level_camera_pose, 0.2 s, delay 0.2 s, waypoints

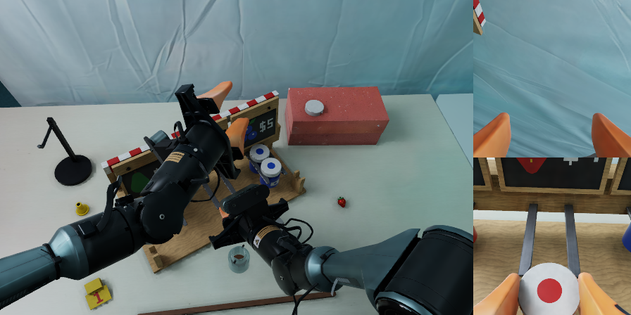R -5 643 351, -44 49 75, 87 0 50, 46. L -7 391 389, 44 4 89, -39 -89 23, 62. Camera 746, 0 80 60, 100 0 0
R499661338456549575587500550046 L498598347544504589461411523062

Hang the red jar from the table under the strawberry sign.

R498661339456549575587501550000 L498598347544504590461411523063
